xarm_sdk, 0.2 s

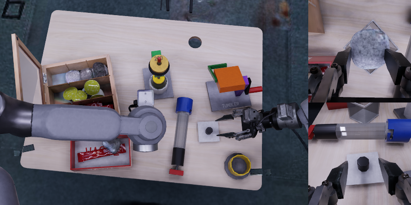R 430 -193 67, -10 82 -57, 99 13 1, 47. L 420 37 97, 26 3 -96, 12 -99 0, 44. Camera 169 -5 1165, 29 3 -96, 9 -100 0
right.set_servo_cartesian([430.4, -193.3, 66.5, 179.0, -55.4, 98.0])
right.set_gripper_position(455)
left.set_servo_cartesian([420.2, 37.5, 97.2, 179.8, -15.4, 7.0])
left.set_gripper_position(423)

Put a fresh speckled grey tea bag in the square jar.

right.set_servo_cartesian([430.1, -195.0, 65.8, 179.2, -55.0, 98.0])
right.set_gripper_position(441)
left.set_servo_cartesian([415.0, 32.4, 95.3, 180.0, -14.8, 6.5])
left.set_gripper_position(0)
